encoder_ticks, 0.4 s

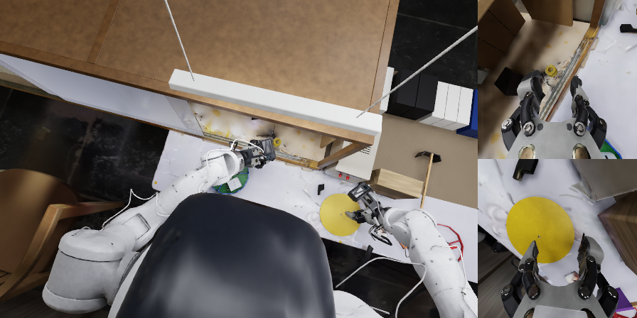R joints -49 -2 16 -94 -30 -32 26, 288 -428 21, 15 32 -93, 74 -66 -11, 80. L joints 78 -80 -52 -93 96 -21 -24, 409 -59 72, 55 -67 -51, -83 -49 -25, 52. Camera 183 0 1027, 17 4 -98, 25 -97 0
1490,2021,2230,978,1704,1689,2338,80,2940,1138,1454,987,3141,1813,1775,52

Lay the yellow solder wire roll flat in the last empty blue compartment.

1490,2021,2230,978,1704,1689,2338,80,2847,1088,1457,1154,3143,1797,1867,54
